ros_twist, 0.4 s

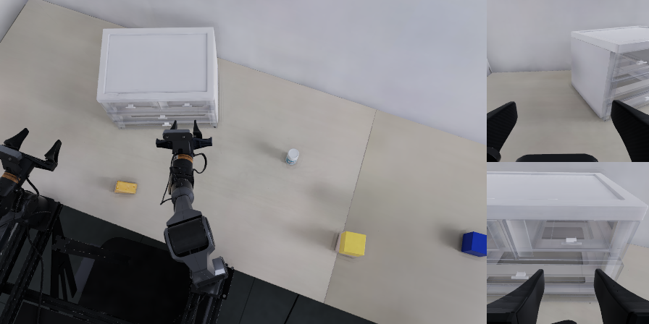R 380 -73 179, 88 34 -33, 37 -93 0, 53. L 183 299 208, 98 1 -20, 1 -100 -3, 98. Camera -14 -393 1328, 28 9 -95, 34 -94 1

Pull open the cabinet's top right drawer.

right_twist: {linear: {x: 0.090, y: 0.033, z: 0.011}, angular: {x: 0.00, y: 0.01, z: 0.00}}
right_gripper: {position: 0.052}
left_twist: {linear: {x: 0.000, y: 0.000, z: 0.000}, angular: {x: 0.00, y: 0.00, z: 0.00}}
left_gripper: {position: 0.098}
